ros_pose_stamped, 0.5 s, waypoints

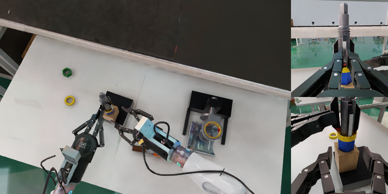R 436 142 135, 41 87 -27, 91 -42 1, 56. L 424 197 180, 95 -22 21, -23 -97 0, 6. Camera 232 5 931, 34 7 -94, 20 -98 0
right_pose: {position: {x: 0.4363, y: 0.1423, z: 0.1352}, orientation: {x: -0.670, y: -0.432, z: -0.511, w: 0.323}}
right_gripper: {position: 0.0556}
left_pose: {position: {x: 0.4245, y: 0.1967, z: 0.1805}, orientation: {x: 0.624, y: -0.073, z: 0.773, w: 0.088}}
left_gripper: {position: 0.0059}

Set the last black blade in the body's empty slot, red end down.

right_pose: {position: {x: 0.4365, y: 0.1423, z: 0.1354}, orientation: {x: -0.670, y: -0.431, z: -0.511, w: 0.323}}
right_gripper: {position: 0.0561}
left_pose: {position: {x: 0.4271, y: 0.1959, z: 0.1788}, orientation: {x: 0.624, y: -0.073, z: 0.773, w: 0.088}}
left_gripper: {position: 0.0000}
